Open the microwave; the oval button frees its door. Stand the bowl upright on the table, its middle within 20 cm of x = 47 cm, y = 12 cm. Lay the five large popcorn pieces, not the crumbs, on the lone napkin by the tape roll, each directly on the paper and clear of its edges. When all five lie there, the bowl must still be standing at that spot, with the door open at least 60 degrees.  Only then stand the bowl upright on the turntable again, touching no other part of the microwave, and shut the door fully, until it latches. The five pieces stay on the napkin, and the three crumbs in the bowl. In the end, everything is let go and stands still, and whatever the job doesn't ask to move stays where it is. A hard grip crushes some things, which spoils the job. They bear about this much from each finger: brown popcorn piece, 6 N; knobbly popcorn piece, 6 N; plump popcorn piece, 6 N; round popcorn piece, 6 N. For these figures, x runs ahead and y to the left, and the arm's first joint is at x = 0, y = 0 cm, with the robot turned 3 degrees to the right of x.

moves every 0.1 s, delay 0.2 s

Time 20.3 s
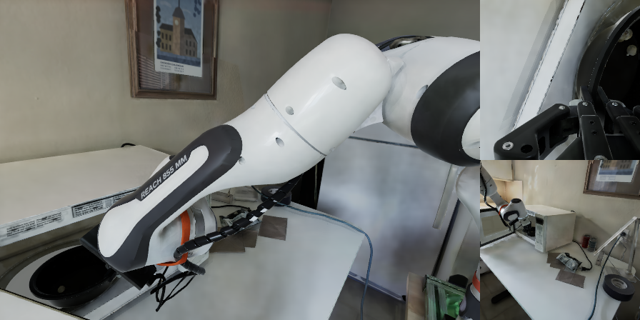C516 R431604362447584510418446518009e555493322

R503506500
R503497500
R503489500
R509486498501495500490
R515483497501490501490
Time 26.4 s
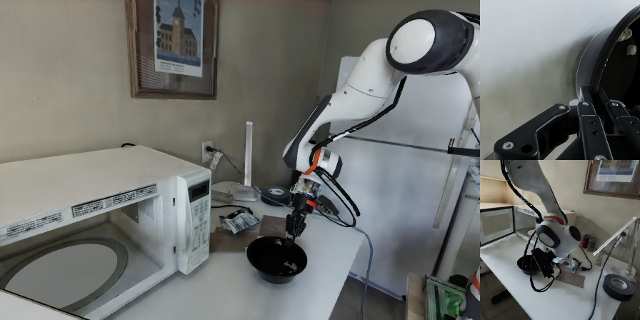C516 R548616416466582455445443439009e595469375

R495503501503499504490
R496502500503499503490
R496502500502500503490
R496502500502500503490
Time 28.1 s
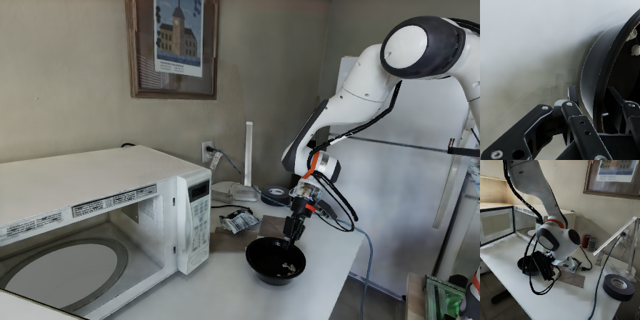C516 R546619417464582456447443437034e594471377

R501494499
R501495499
R502496498
R502498498
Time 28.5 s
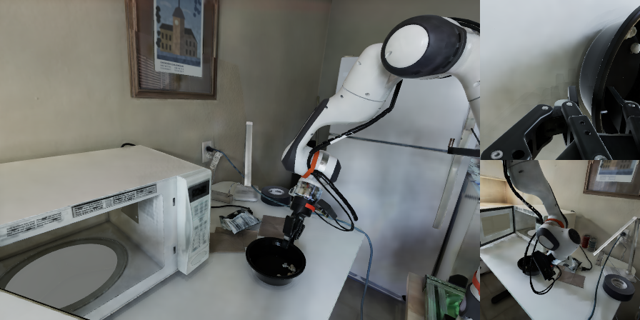C516 R546618417463582456448443437034e594470377

R506491503
R509483508
R509473510501499498500
R509465509502498496500
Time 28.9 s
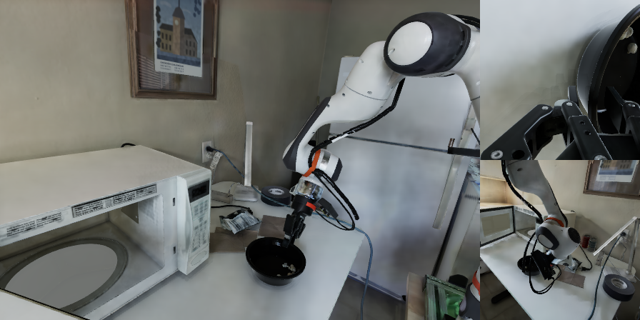C516 R547616418463582457447443437034e596468375

R497467495507498492500
R485472482511498488500
R475479470515497484500
R468483464518497482500
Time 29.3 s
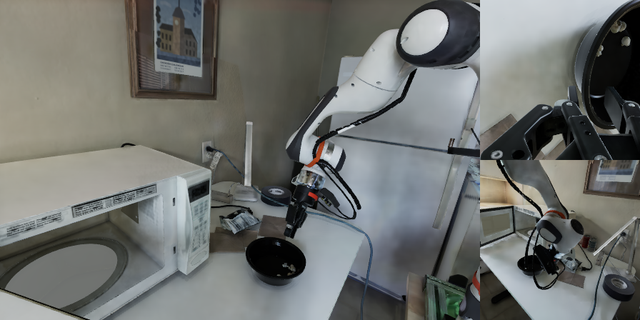C516 R547608421466586462447449433034e599464369

R466484463519497482500
R469485467518497484500
R479488477514499488500
R485490484512500490500
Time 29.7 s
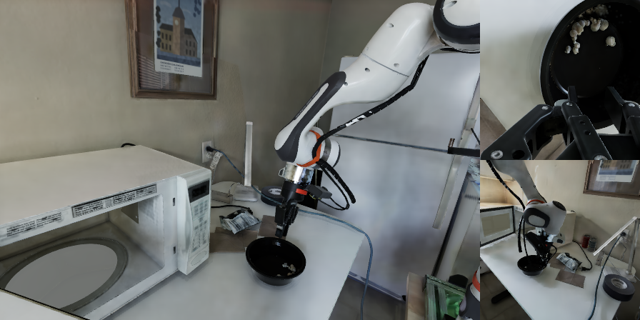C516 R537603410483596478443472423034e600458358

R489493489511500491500
R489494491510500492500
R488495491509500493500
R490496493507500494500
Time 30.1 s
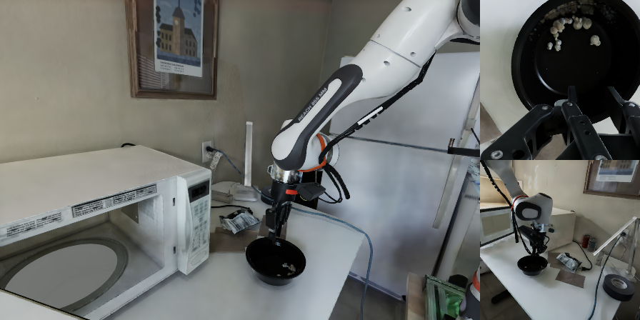C516 R532600404491599488443485419034e601456352

R492496495506501495500
R493497497506501496500
R493497498506501496500
R493497498505500496500
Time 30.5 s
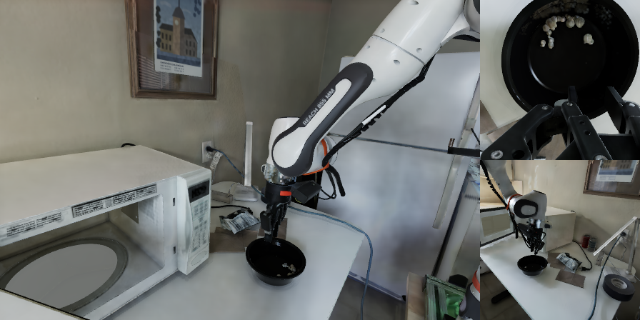C516 R529599401495600494443492418034e601456350

R493497497505500495500
R494497498505501496500
R495498500504501497500
R497499502502501497500
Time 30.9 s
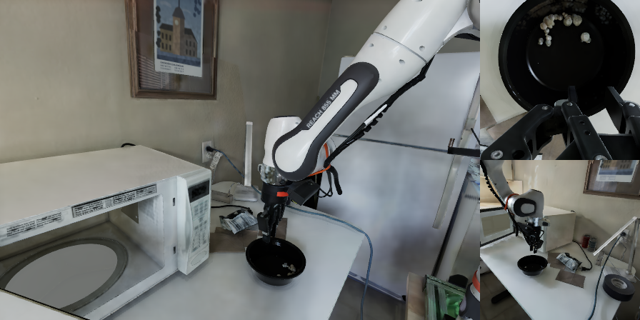C516 R528598399498600498444497417034e601455349

R498499504
R499499504
R499499504
R498499503
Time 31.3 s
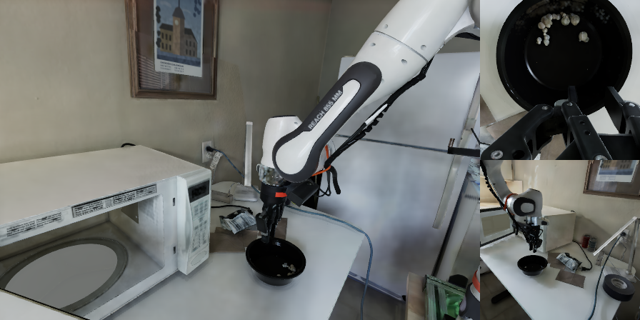C516 R527598399499600499443498418034e601455349

R498500502
R498500501
R499501501
R499502501
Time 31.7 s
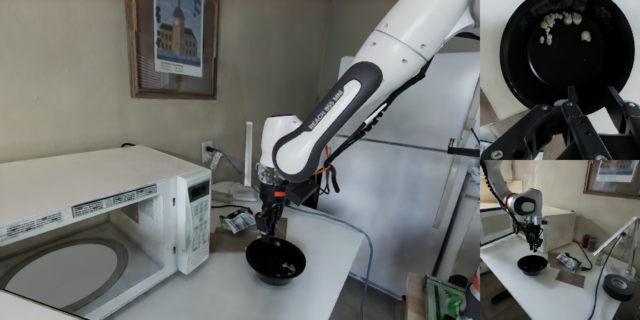C516 R527597400500600500443500418034e601455349

R500503501
R500503501
R500503501
R499502501
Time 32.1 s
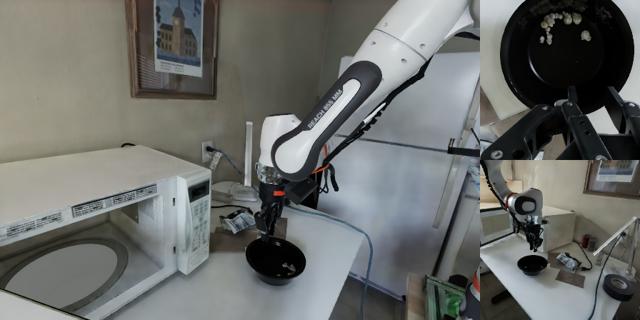C516 R527597400501600500443500418034e600455349

hold
hold
hold
hold
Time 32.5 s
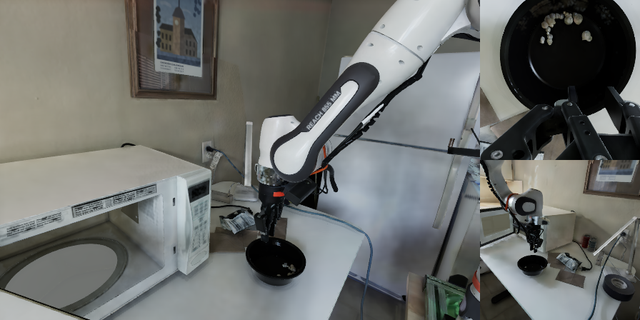C516 R527598400501600500443500418034e600456349

hold
R502503498500504501490
R504505496500509501490
R508510493500516501491
R511514491501520501500
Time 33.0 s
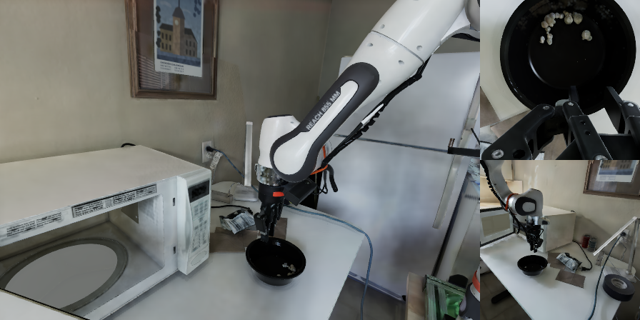C516 R527598400501600500441500420023e599456349

R513516489501523501500
R513517488501524501500
R513517487501525501500
R513516488501525502500
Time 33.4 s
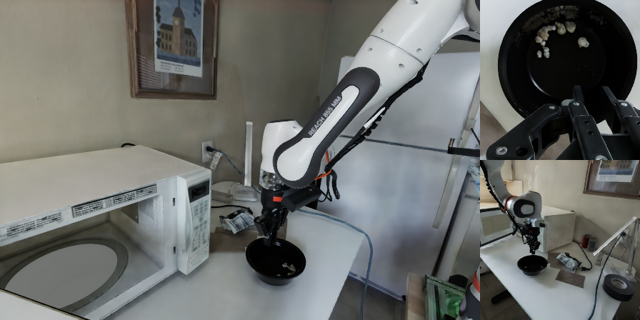C516 R530602398502600500425501434023e599456349

R513518488500524502500
R512520488500522502500
R509523490500516502500
R506524492500511502500
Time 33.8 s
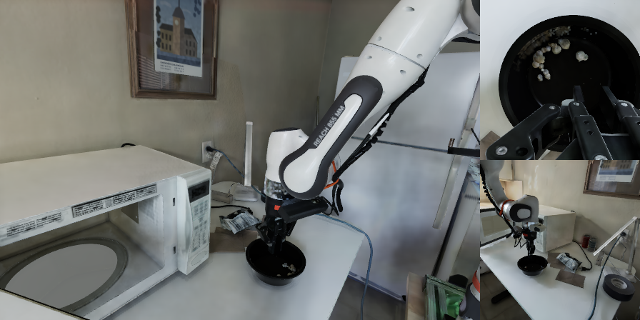C516 R533607395502600500412502453023e597457349

R503523493500507502500
R502518494500505502500
R501515494500503502500
R500512494
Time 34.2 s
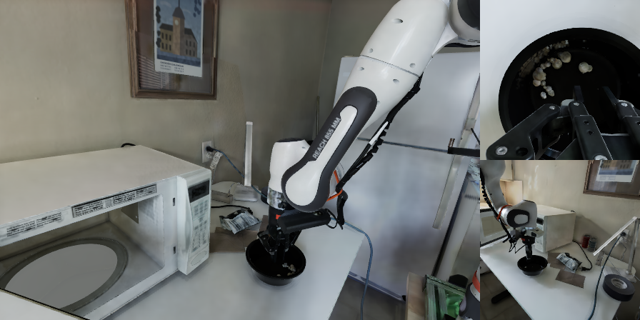C516 R535613394502600500408501460023e594459350

R499511494
R500511495
R500511496
R500512496
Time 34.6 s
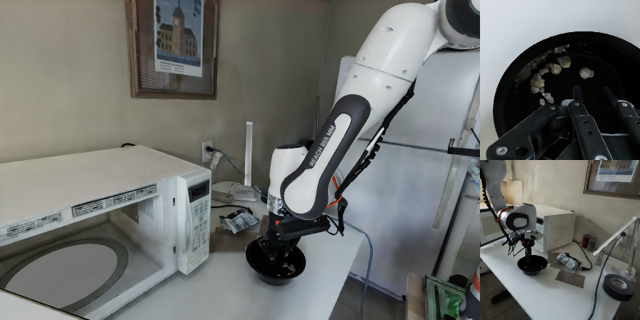C516 R535616394501600500408501461023e591460351

R500509497
R500506498
R500503499
hold
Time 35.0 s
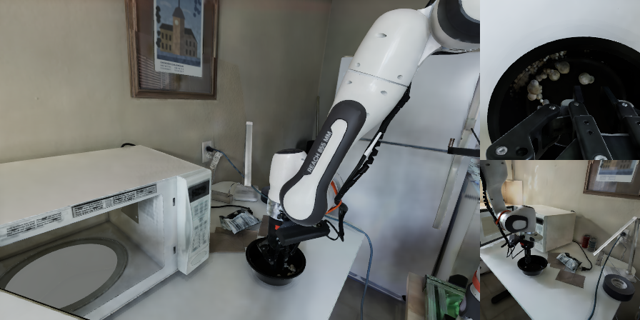C516 R535619393502600500408502462023e589461352

hold
hold
R503500499
R503500499
